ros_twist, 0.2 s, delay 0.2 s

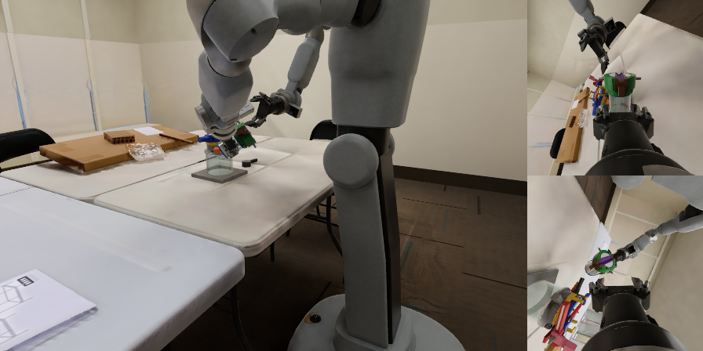R 380 16 242, 4 100 -6, -35 7 93, 82. L 403 106 138, 48 -71 -52, -68 8 -73, 61. Camera -246 975 371, 49 -82 -29, -86 -51 0

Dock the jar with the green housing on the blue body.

right_twist: {linear: {x: 0.007, y: -0.004, z: 0.004}, angular: {x: 0.02, y: -0.06, z: 0.04}}
right_gripper: {position: 0.081}
left_twist: {linear: {x: 0.001, y: -0.013, z: 0.034}, angular: {x: 0.03, y: -0.37, z: -0.10}}
left_gripper: {position: 0.020}
